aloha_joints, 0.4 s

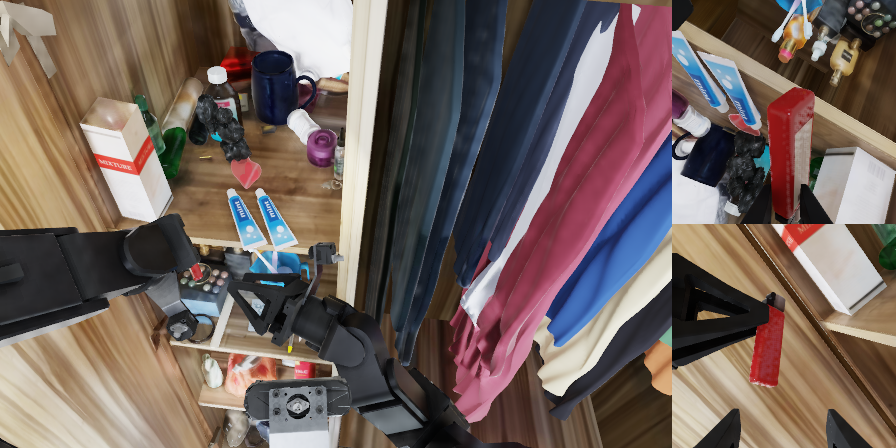R joints -30 1 44 -141 -53 -43 47, 305 76 438, 48 87 10, 72 -32 -62, 43. L joints -2 -170 10 136 24 -2 -6, 344 158 481, 72 -17 -67, -17 90 -40, 14. Camera -70 -10 983, 66 -6 -75, -6 -100 3
[-0.037, -2.972, 0.179, 2.374, 0.411, -0.041, -0.098, 0.14, -0.521, 0.021, 0.763, -2.461, -0.923, -0.755, 0.826, 0.43]

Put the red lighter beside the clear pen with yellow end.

[-0.037, -2.972, 0.179, 2.374, 0.411, -0.041, -0.098, 0.00, -0.485, -0.117, 0.752, -2.376, -0.983, -0.769, 0.792, 0.44]
